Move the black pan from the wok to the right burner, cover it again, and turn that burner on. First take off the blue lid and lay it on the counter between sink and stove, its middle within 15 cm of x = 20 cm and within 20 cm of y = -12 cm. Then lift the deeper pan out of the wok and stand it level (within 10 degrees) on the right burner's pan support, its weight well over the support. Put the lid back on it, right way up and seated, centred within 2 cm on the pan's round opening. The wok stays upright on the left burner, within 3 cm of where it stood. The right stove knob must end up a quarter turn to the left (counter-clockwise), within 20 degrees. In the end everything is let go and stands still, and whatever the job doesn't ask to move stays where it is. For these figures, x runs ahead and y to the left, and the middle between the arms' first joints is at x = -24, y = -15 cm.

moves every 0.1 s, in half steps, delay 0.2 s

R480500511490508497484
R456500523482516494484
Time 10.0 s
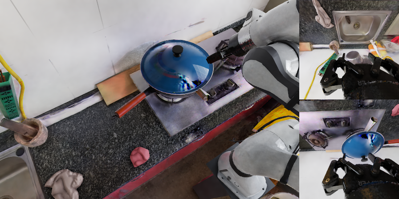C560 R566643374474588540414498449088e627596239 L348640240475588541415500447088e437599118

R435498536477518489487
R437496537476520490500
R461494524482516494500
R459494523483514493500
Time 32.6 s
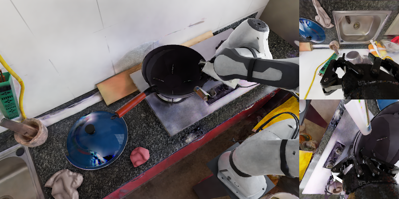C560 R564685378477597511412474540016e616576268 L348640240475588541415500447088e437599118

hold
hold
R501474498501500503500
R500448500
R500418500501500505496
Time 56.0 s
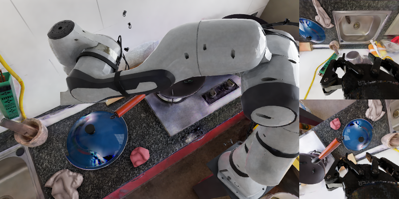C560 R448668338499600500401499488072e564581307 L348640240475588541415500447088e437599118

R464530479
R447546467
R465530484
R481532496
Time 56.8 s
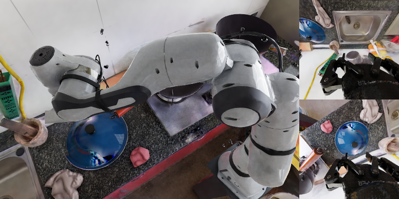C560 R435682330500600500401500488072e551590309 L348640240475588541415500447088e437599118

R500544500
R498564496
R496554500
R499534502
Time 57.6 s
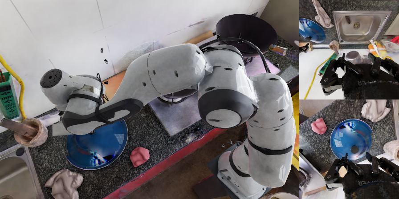C560 R433701328500600500401500488072e545595311 L348640240475588541415500447088e437599118

R500514500
R500516500
R501516503
R501512503
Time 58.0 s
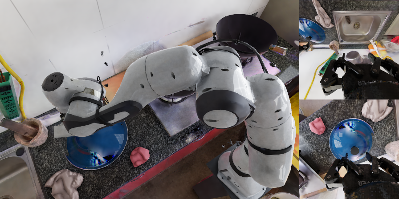C560 R433704327500600500401500488072e544596311 L348640240475588541415500447088e437599118

R499508502
hold
hold
hold
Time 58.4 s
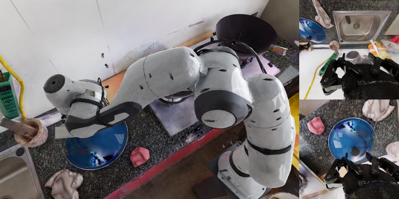C560 R433706327500600500401500488072e544597312 L348640240475588541415500447088e437599118

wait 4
R501522503
R500546504
R497564505
R497560505
R498534503
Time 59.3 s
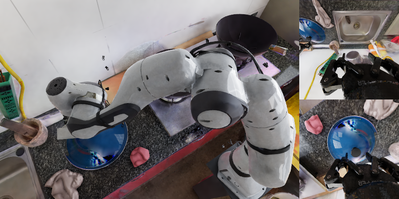C560 R433713328500600500401500489072e542599312 L348640240475588541415500447088e437599118

R499518502
R500506500498500499460
R500504500498500499460
R498502499500500500460
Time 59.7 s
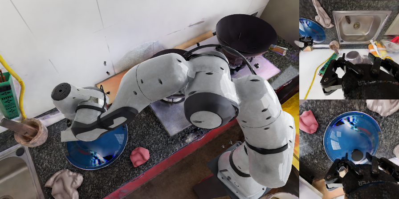C560 R433720329500600500401500489071e539603313 L348640240475588541415500447088e437599118

R501500498500500500460
R501500498500500500460
R500502500500500500460
R500478500500500500460
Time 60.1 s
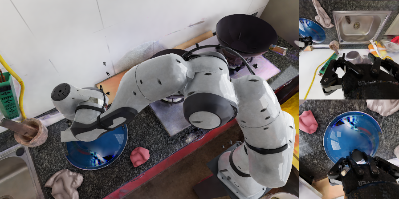C560 R432720329500600500401500489047e539603313 L348640240475588541415500447088e437599118

R500456500500500500460
R501424498
R501412498
R501424498
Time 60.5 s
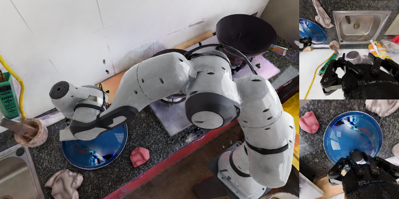C560 R432715329500600501401500489047e541601313 L348640240475588541415500447088e437599118

R500440500
R498470499
R498488499
hold
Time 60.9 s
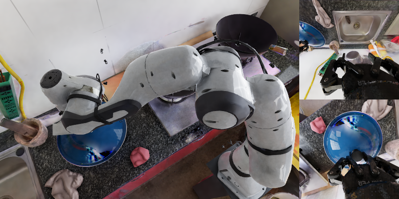C560 R433701329500600501401501489047e544596311 L348640240475588541415500447088e437599118

hold
R498494499
R499496497
hold
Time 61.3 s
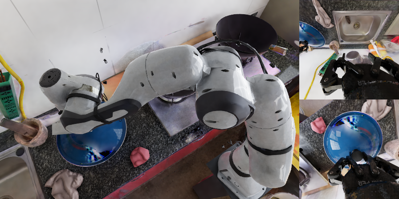C560 R432701329500600500401501489047e545596311 L348640240475588541415500447088e437599118

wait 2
R484460488500500504490
R467422476498500508490
R456392468498500508490
R458398469499500506490
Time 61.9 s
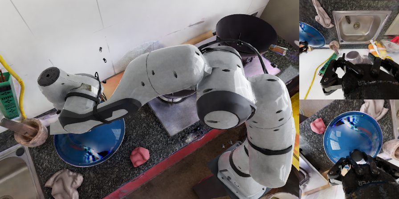C560 R430696327498600500401498488047e545595310 L348640240475588541415500447088e437599118

R454406471499502509490
R457404470499502509490
R460398472
R462396473500500504490
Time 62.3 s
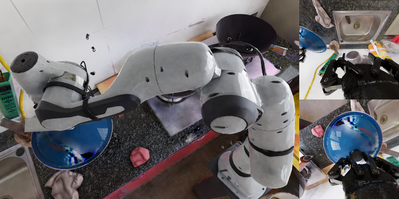C560 R421673321491600499401491489047e545594307 L348640240475588541415500447088e437599118

R466396478
R475396483
R519412511501502494490
R553432536502502492490
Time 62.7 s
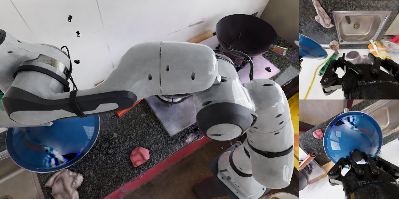C560 R414651315488599498401488488047e542596305 L348640240475588541415500447088e437599118

R570472550501500494490
R562494541500500496490
R557512533
R534508525501500498490
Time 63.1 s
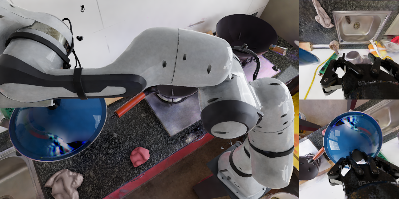C560 R425638322493600499401493489047e546593305 L348640240475588541415500447088e437599118

R541500526501500498490
R549500531500500496490
R562504541500500496490
R542500531
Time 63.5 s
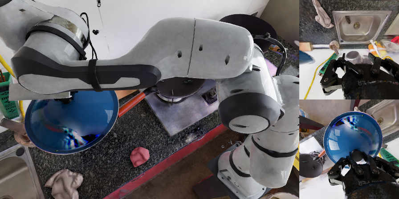C560 R435639328496600499401495489047e554587305 L348640240475588541415500447088e437599118

R539502525501500498490
R545504526
R561502542502500497490
R543500530
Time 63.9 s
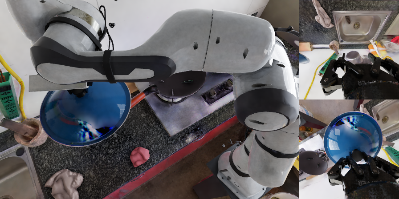C560 R445639334498600499401498488047e562582305 L348640240475588541415500447088e437599118

R537502524
R544504528
R564502544500502500490
R543500530
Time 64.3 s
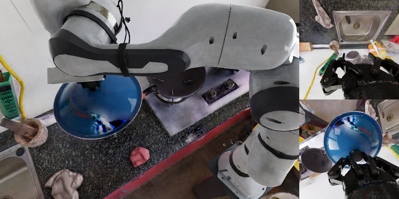C560 R455639340500600500401500488047e569578303 L348640240475588541415500447088e437599118

R535504523
R543504530
R564502544
R543498530
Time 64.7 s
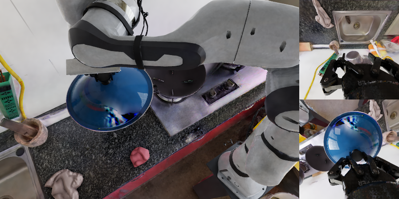C560 R465640347500600500401500489047e576575301 L348640240475588541415500447088e437599118

R537502524
R543504530
R563502543
R543500530
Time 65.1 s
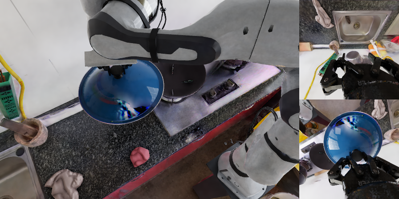C560 R476640354500600500401500489047e582573299 L348640240475588541415500447088e437599118

R537502524
R545504531
R563502543
R543500530
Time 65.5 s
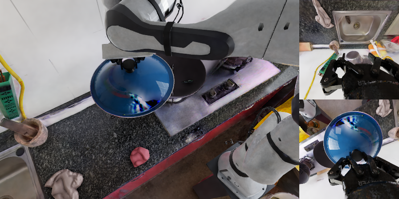C560 R486640360500600500401500489047e587572297 L348640240475588541415500447088e437599118

R537500524
R545502531
R564502544
R542500531
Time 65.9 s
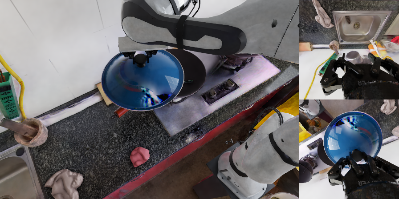C560 R496640367500600499401500489047e592571295 L348640240475588541415500447088e437599118

R536502526
R545502533
R566502545
R545500531
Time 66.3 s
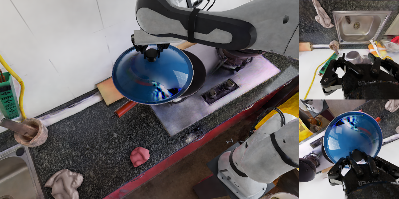C560 R506640373500600499401500489047e595571293 L348640240475588541415500447088e437599118

R536500526
R544502532
R564500544
R545500531
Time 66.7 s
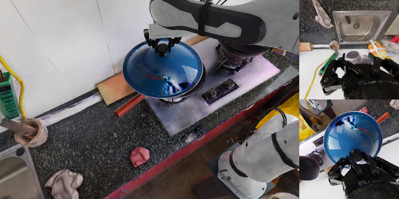C560 R516640380500600499401500489047e598571292 L348640240475588541415500447088e437599118

R538500527
R545502533
R566502545
R545500531
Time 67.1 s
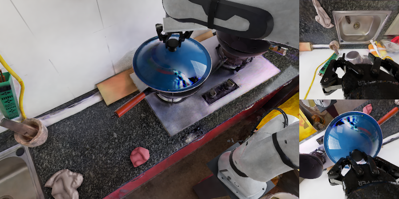C560 R527640386500600499401499489047e600571292 L348640240475588541415500447088e437599118

R538500527
R545500533
R566502545
R544500532
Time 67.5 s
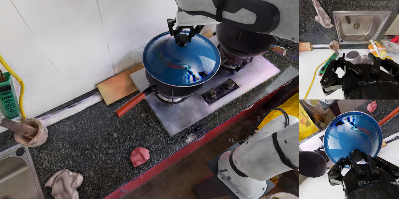C560 R537641393499600499401499489047e602571292 L348640240475588541415500447088e437599118

R535500527
R544500535
R565502547
R544500535
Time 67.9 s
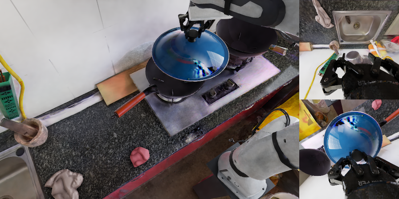C560 R547641399499600499401499489047e603571293 L348640240475588541415500447088e437599118

R534500529
R544500535
R566500545
R545500533
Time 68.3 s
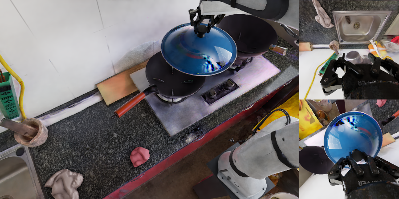C560 R557641406499600500401499489047e602571295 L348640240475588541415500447088e437599118

R537498528
R545500533
R566500545
R544500532
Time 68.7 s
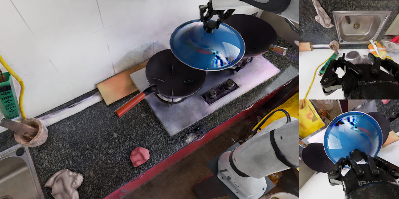C560 R568641413499600500401499489047e602571297 L348640240475588541415500447088e437599118

R534500529
R544500535
R566500545
R544500532
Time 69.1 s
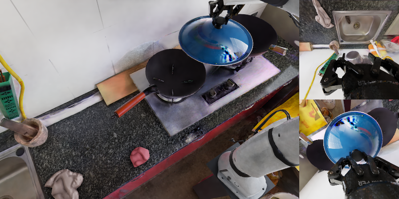C560 R578641419499600500401499489047e601572301 L348640240475588541415500447088e437599118

R535498527
R545498533
R564500544
R544500532
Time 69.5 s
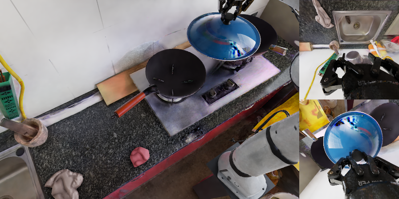C560 R588641426499600500401499489047e600572306 L348640240475588541415500447088e437599118

R534498529
R545498533
R567500544
R544502532
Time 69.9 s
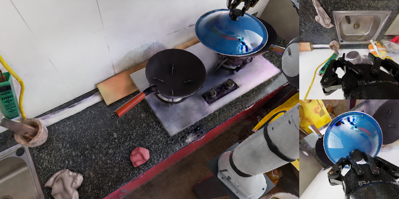C560 R598641433499600500401499489047e599574312 L348640240475588541415500447088e437599118

R536498530
R545496533
R567500544
R545502531
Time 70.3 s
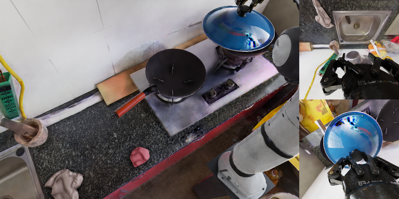C560 R608642439499600500401499489047e598576319 L348640240475588541415500447088e437599118

R534504529
R545508533
R567516544
R545514531
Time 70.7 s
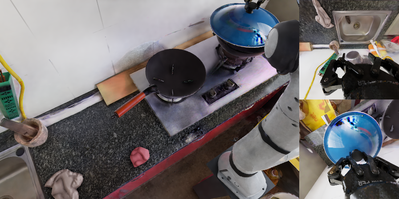C560 R618643446499600500401499489047e598580327 L348640240475588541415500447088e437599118

R516520516
R508528509
R517538510
R518534513
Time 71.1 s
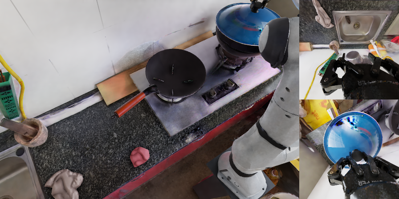C560 R626647451499600499401499489047e599584334 L348640240475588541415500447088e437599118

R510522510
R507516508
R506510506
R502508504
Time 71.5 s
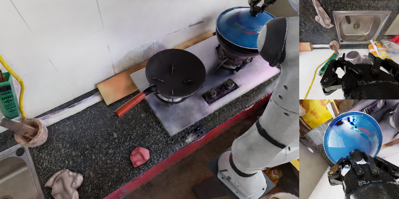C560 R629653452499600499401499489047e599585336 L348640240475588541415500447088e437599118

R502510501
R502514501
R502512501
R501508503
